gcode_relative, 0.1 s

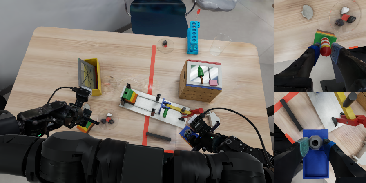R 161 -152 116, 36 44 -82, 77 -64 -1, 22. L 168 250 139, 24 -2 -97, -24 -97 -4, 17. Camera -6 22 863, 38 5 -92, 13 -99 0

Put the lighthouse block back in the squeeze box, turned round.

T1 G91 G1 X0.0 Y0.0 Z0.0 A0.0 B0.0 C0.0 S0.0
T2 G91 G1 X4.8 Y-9.4 Z4.6 A0.5 B-0.2 C-3.9 S0.0
